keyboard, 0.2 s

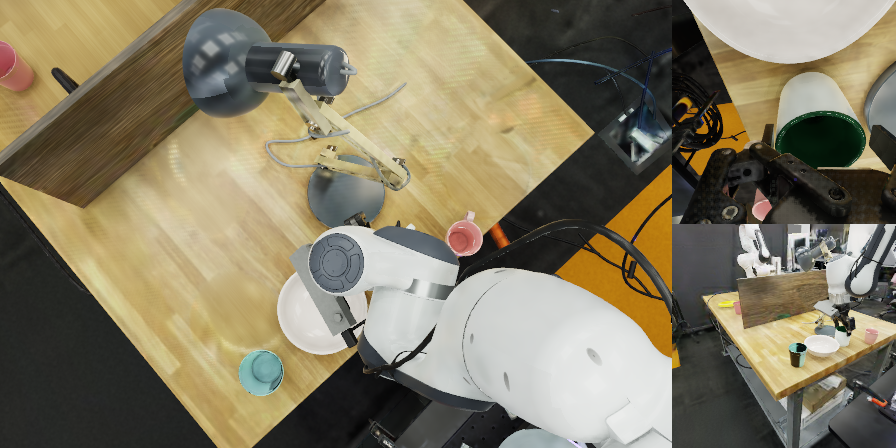R 79 998 92, 23 97 12, -48 1 88, 88. Camera 1064, 0 99 14, 100 0 0

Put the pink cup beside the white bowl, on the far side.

> d15 r35 s14 k1 q5 j2
